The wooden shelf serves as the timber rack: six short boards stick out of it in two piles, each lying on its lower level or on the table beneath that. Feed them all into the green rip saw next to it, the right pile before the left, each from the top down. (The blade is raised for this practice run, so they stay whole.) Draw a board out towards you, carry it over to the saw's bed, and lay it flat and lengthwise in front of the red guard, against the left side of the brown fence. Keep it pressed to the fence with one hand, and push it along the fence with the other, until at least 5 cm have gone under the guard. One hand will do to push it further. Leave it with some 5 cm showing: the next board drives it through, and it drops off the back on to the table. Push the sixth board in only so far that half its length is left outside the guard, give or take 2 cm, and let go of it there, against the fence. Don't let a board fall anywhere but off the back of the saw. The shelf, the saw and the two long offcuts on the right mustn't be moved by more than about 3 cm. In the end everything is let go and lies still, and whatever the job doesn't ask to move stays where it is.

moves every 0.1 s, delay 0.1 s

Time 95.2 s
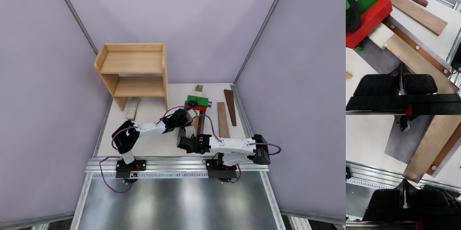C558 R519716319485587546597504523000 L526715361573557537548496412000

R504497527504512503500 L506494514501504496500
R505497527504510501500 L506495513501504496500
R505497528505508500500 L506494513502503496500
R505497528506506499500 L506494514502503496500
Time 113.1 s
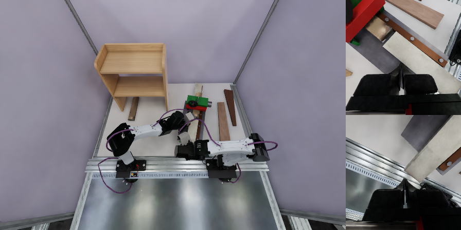C558 R515716309479589541588499547000 L522715355574558534543498410000

R503500518502506500500 L506494514
R504500518501507500500 L508494517502500497500
R504500520501511501500 L509494519502501496500
R505500522501514502500 L510494518502502496500
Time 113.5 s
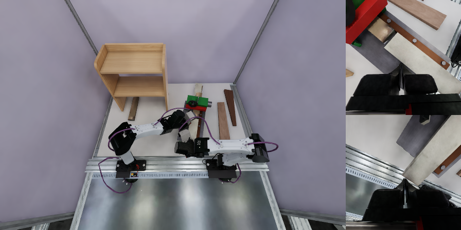C558 R516716313481588543590498544000 L523715358573559535544498410000

R506500524501517503500 L509494517501502496500
R507500525501518503500 L509494515501503496500
R508499526501518504500 L509494513501503495500
R508499527501519504500 L508494512500504495500
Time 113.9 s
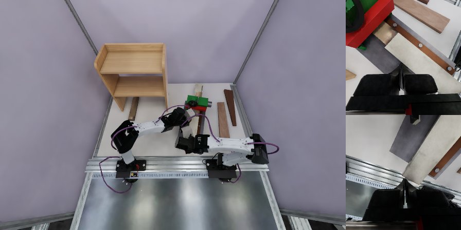C558 R517716319484588545594501533000 L524715362573558536545498411000

R509499528502518503500 L508494512500504495500
R509499529503518503500 L508494511500504496500
R509499529504515502500 L508494510500504496500
R509498530506512500500 L508494510501503496500
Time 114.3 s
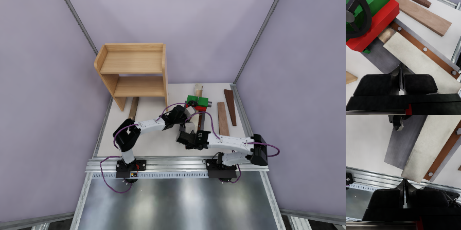C558 R518715325487587547598504519000 L525715367574556536546497411000

R509498531508510499500 L507494510501503497500
R510498533509508497500 L508494509501503497500
R511496537513509496500 L508494509502504497500
R512495541516509494500 L508494509503504497500
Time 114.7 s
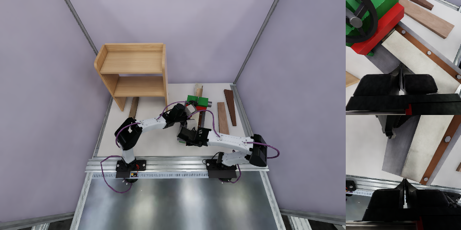C558 R520715330491586550599504512000 L526715370574556538547497412000

R512494545519511493500 L507494509502506497500
R513493549521512493500 L508494509500508496500
R515493554522515493500 L507494510497511492500
R515492555522516494500 L507494508495514489500
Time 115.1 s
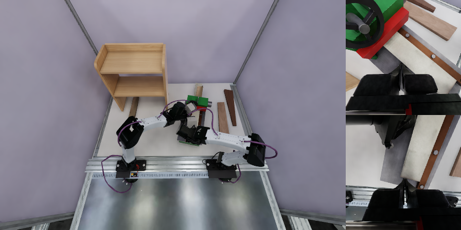C558 R522715339497580560600498507000 L527715374575555538546497411000

R516493555521517496500 L502492504491518485500
R516494554519517497500 L496490502489520482500
R516495555517517498500 L481486496497525481500
R517498555515517499500 L468481491505528481500
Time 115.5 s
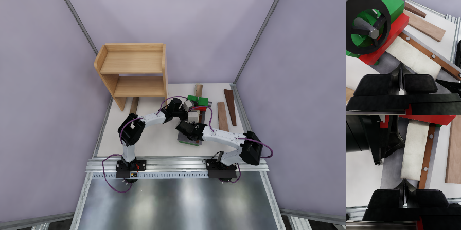C558 R524713352509569572600494493000 L527714377585547524534485407000

R516502553511514501500 L445489491511519488500
R514504552508511503500 L428494490514511495500
R512502547506507504500 L413500491512498503540
R500500500500500500500 L500500500500500500540
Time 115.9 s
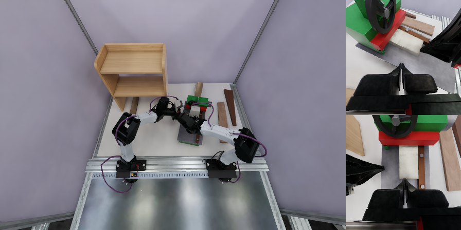C558 R528713365519562576598495480000 L512714377592537514521486403003

R500500500500500500500 L500500500500500500540
R496501483498498499500 L517501498499503499540
R498500487 L494506493498500501539
R502498490 L485500500499498501526
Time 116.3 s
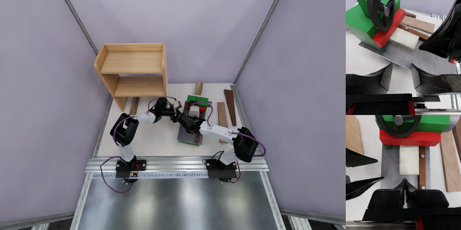C558 R528714366518561577598493482000 L512714377592536514519488403065

R503495491 L487497500
R502494489 L488496499
R501492490501503502500 L489495498
R501490490501503502500 L489495497
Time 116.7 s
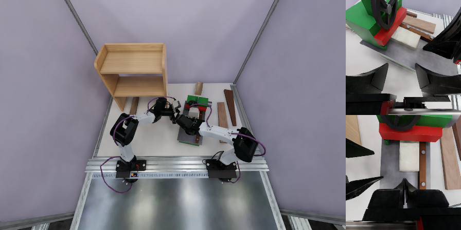C558 R527715363519562576598492483000 L511714378592536515520488403079

R501489493502503502500 L491496495
R502488496502503503500 L491497495
R503489499502503503500 L491499495
R503490500502503503500 L491500495
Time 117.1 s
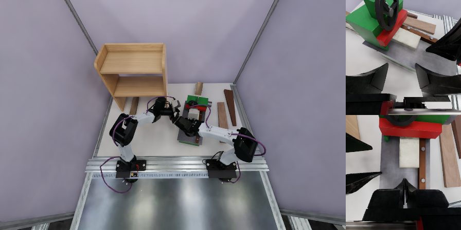C558 R527715361519563575598491482000 L510713378592536516521489403079

R502490501502503503500 L493500495
R502491501502502503500 L495500497
R502491501502502503500 L498501498
R502494501 L500502498
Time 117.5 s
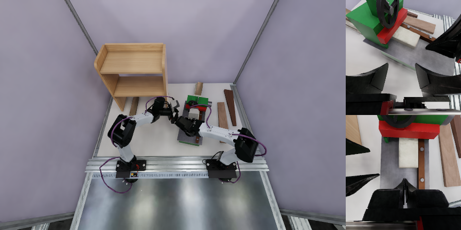C558 R527713360519562576598493481000 L508713377592537516522487403079

R502498501
hold
R501502500
R500502500
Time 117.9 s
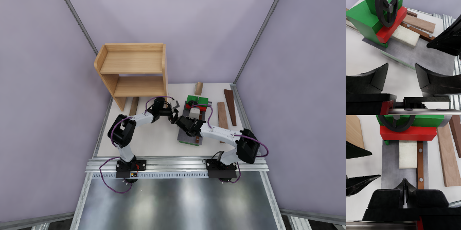C558 R527712360519562576598495480000 L508713377592537515521487403079

R500502500
R500502500
R500502500
R500502500
R500502500
hold
R500506503499499499500 L483507502502495504500
R501510505498498499500 L465514503504491508500
R502512508497498499500 L444519502504485512500
R504514511496498500500 L431516505504480514500
R504517510495497500500 L421515505502475514500
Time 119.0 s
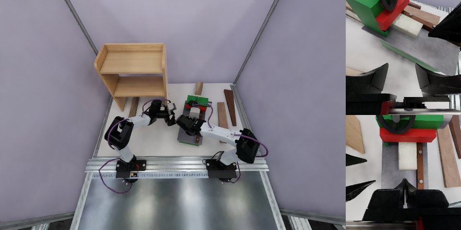C558 R528712362519561577598494480000 L499717375588542521528490405079

R504519508494496500500 L415517502499471513500
R502517505495496500500 L409521500496466512500
R501513503496496501500 L406524499493462510500
R499511501497497501500 L405520502494459507500
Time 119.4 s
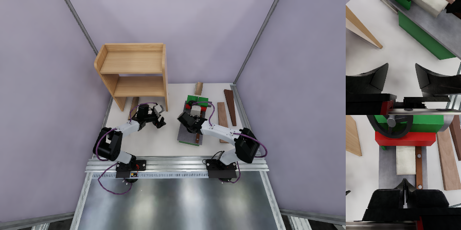C558 R530713366520563575598494479000 L474721374574550544553494416079

R498511499497497501500 L405518504495456504500
R498510498497497501500 L404515506496454502500
R499511497497497501500 L404513508498453501500
R499511497497497500500 L408510512501456501500
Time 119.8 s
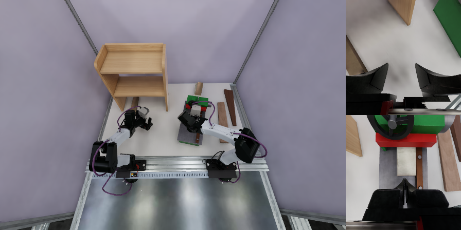C558 R530713367519562576598494480000 L445726374549555568583495445079

R499511497497497500500 L411509515503459502500
R499508497497498501500 L421499523507467502500
R498505499 L428491529510473503500
R499502499 L448496524506482502500
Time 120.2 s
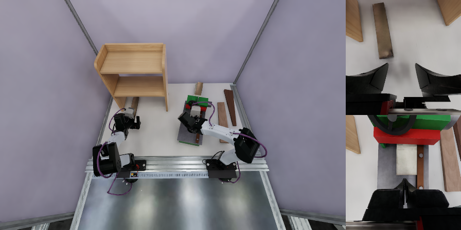C558 R530715366518564575598494482000 L419729376519555581598496479079

L465500518504489501500
L480496515503494501500
L486491515504496501500
L490488514505497502500
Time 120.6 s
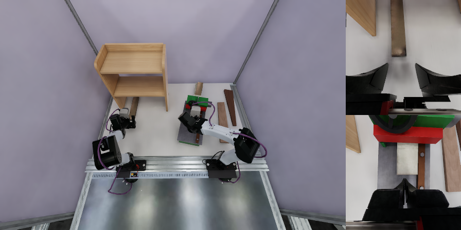C558 R530716366517565574598494483000 L410732378511556582599496490079

L491488514505497502500
L492488514504497501500
L492489513504497501500
L492490512503498501500
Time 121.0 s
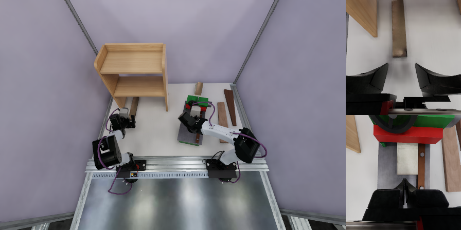C558 R530716366517565574598494483000 L410731379510554583599497490079

L494494507502498501500
L496499503
L498501500
L499502499
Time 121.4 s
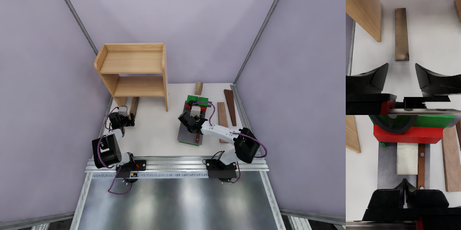C558 R530716366517565574598494483000 L408728382509552585600499491079

hold
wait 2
R502497507502500498500
R504495514505500498500
R504496519505500499500
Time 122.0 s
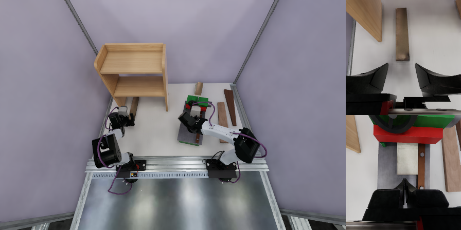C558 R530716366517565574598494483000 L408729382508552585600499492079

R503497524505500501500
R502499524504499501500
R501500524503499502500
R500503522502498502500
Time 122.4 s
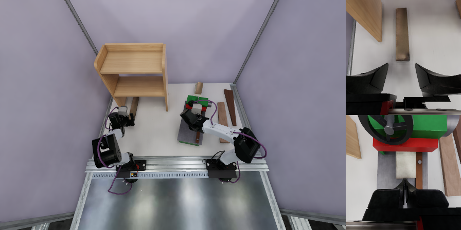C558 R532715371518562576598495481000 L408729382508552585600499492079

R500505520501498502500
R499504516500498503500
R498502513500499503500
R495499496494494502500
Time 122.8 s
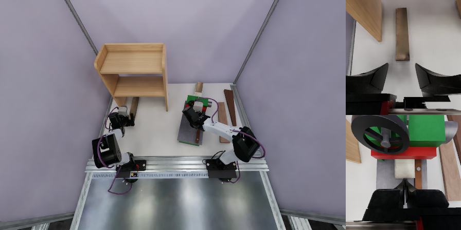C558 R534715376517562577598497480000 L408729382508552585600499492079

R492496482488489501500
R496491454481483499500
R500482432476479497500
R505473413474474497500
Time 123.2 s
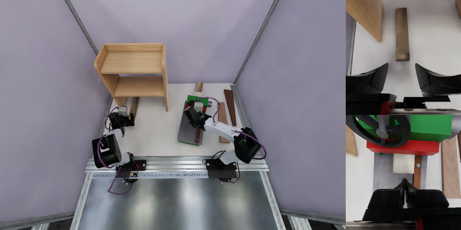C558 R535716370513570571599494487000 L408729382508552585600499492079

R505469403474470498500
R507470401475468499500
R509472401476467500500
R508474414480469501500
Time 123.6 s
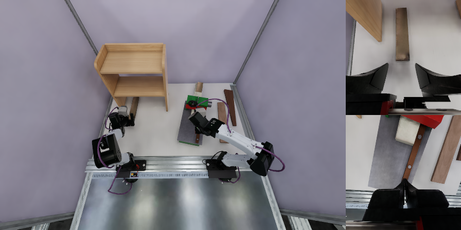C558 R536705345496582558599495515000 L408729382508552585600499492079

R506476427484472502500
R503483450490479502500
R499488468494485503500
R498493483496491502500
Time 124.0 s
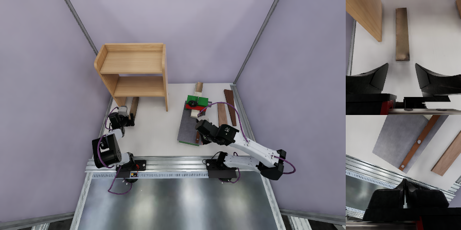C558 R539699325481587545592500539000 L408729382508552585600499492079

R496494491497495502500
R495495494498496502500
R494494495499497502500
R494494496499497502500
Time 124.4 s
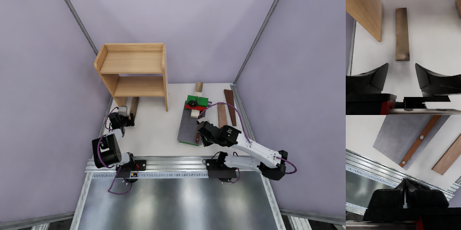C558 R539699323479588543591501542000 L408729382508552585600499492079

R494494496499497502500
R495494497499498502500
R496495498
R497498499
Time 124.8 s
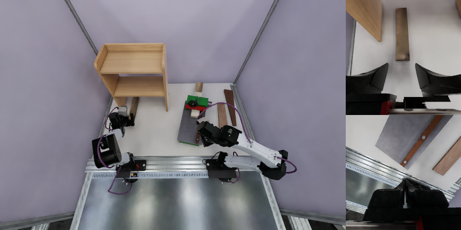C558 R538697322477588542590503544000 L408729382508552585600499492079

hold
hold
hold
L499500515502497500500
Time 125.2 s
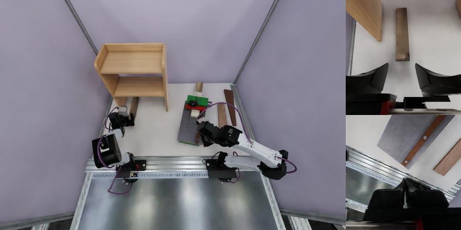C558 R538697322476588541589504544000 L408729382508552585600499492079

L498499531504495500500
L499504545504494500500
L500500557506495501500
L501493558508496502500
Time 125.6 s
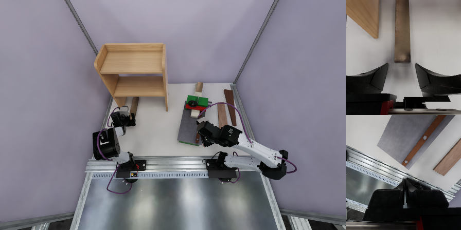C558 R538697322476588541589504544000 L408736385507557582600496494079

L501490553509497502500
L500490538507498502500
L500492527505499502500
L500490519505500502500
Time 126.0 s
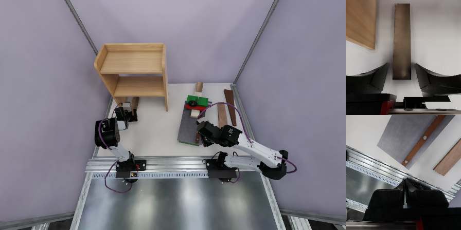C558 R538697322476588541589504545000 L409739396506557582600496496079

L500490515505500501500
L501489514505500501490
L501490513504500501490
L501490513504500501492
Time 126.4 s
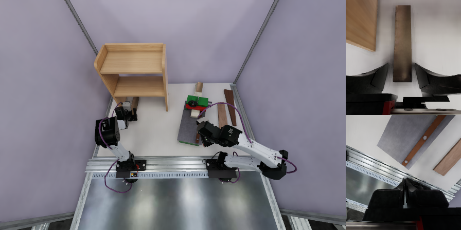C558 R538697322476588541589504545000 L409739397505556583600497496074

L501490513504500501500
L501490512504500501500
L501491509504500501500
L500493506503499501467
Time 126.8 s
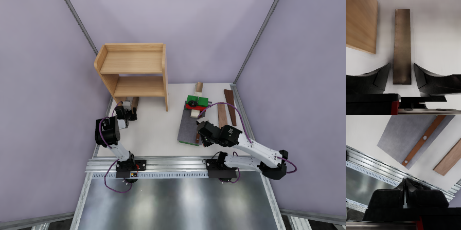C558 R538697322476588541589504545000 L409738399506555583600497495070

L499496503502499501467
L499498502501499500475
L499498501501500500486
L499498501501500500486
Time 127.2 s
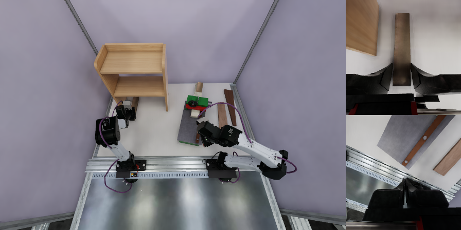C558 R538697322476588541589504545000 L409737400505554584600498496051

L499498501501500500486
L499489498
L499479495
L499479495
L499480496
L499486498
L499493497
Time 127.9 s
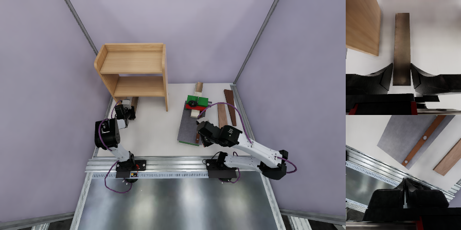C558 R538697322476588541589504545000 L409733399505552585600498496051

L499496496
L499495497
L499494498
L499493499
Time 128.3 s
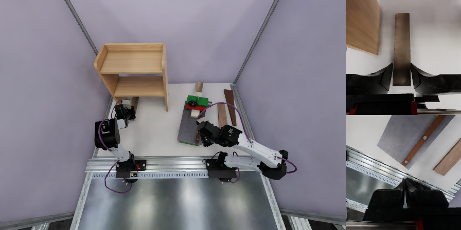C558 R538697322476588541589504545000 L409733399505554584600497496051

L499495500
hold
hold
hold
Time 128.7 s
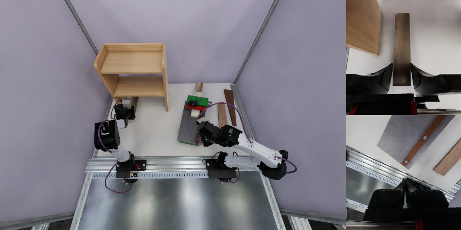C558 R538697322476588541589504545000 L409731399505553585600498496051

hold
L508502487496497500490
L516503474493493500490
L530496459492491500490
L543494447492491501490
L552495437491493501490
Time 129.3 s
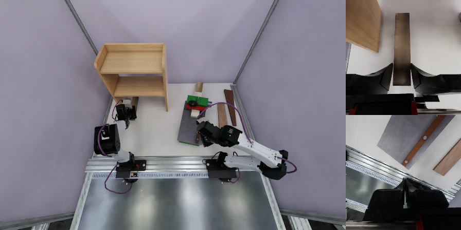C558 R538697322476588541589504545000 L415727394502554584600498499051

L552498433491494502490
L551494434492496502490
L549491436494498503490
L548491436494501504490
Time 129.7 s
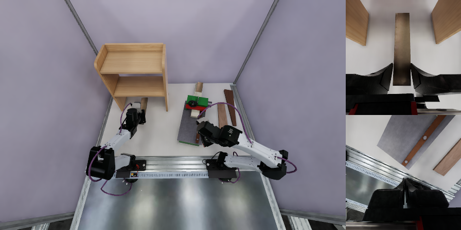C558 R538697322476588541589504545000 L437715379507551586600498493051

L547494437495503505490
L549496440495506505490
L552492446497507505490
L557487452499508504490
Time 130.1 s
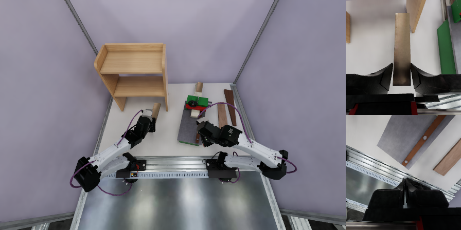C558 R538697322476588541589504545000 L459709360521552583597497477051

L560485455500507503490
L561489460501505502490
L562494462502503502490
L561501469503499500490
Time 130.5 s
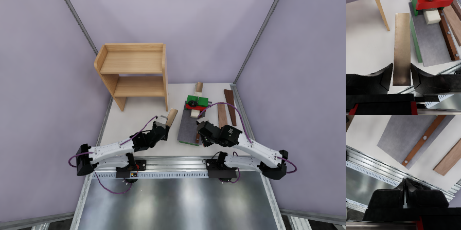C558 R538697322476588541589504545000 L484702343537552577591495459051

L561504474503496498490
L552516485503492498490
L546524493503490498490
L532526501504490500490
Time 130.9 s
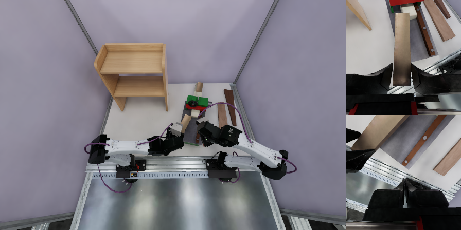C558 R538697322476588541589504545000 L504704333541553574589494455051

L523524505504492502490
L512513507505495502490
L507504507505498502490
R493500495501499505500 L504492506504502502516
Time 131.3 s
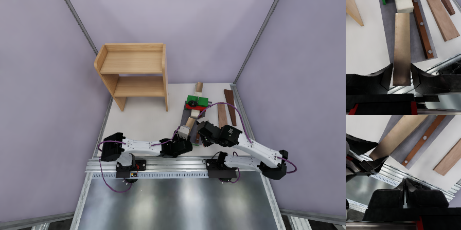C558 R538697322476588541589504545000 L512712333538554575590495458051

R487500489501497509500 L504484505503506502516
R480502482501496513500 L503482510500515502515
R477506478500496514500 L500483514497523502500
R473515475496498511500 L499490525498530503490
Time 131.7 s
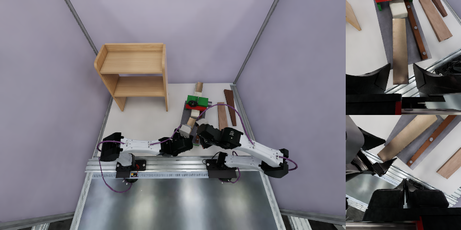C558 R534696318467585541586509550000 L514707334544554572587493451066

R469522474494500507500 L500502529499536505490
R465532476492505502500 L501522529503541509460
R463541477492509497500 L502536527505544511460
R465547485493516493500 L502540522508542511460
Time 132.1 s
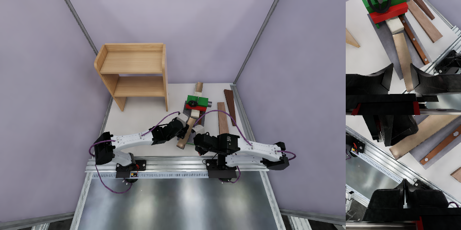C558 R526700310459584536582517554000 L513701347562553558572491431036

R469548491495519492500 L503542519509538510476
R480536500498518493500 L504539512505527508485
R490524505501514495500 L503534508502517507500
R498510506502509498500 L502527502500509506500
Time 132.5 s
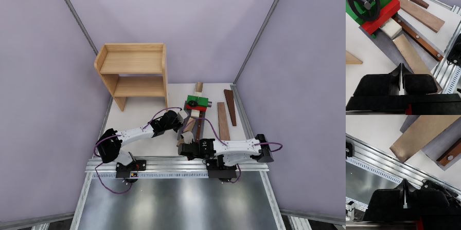C558 R516714307475590536590508543000 L513707356573555542550499414000

R502504504502506499500 L501521499499505505500
R503503502501504499500 L500517499499503504500
R503503501 L500515499499502503500
R503503501 L500515500499502503500
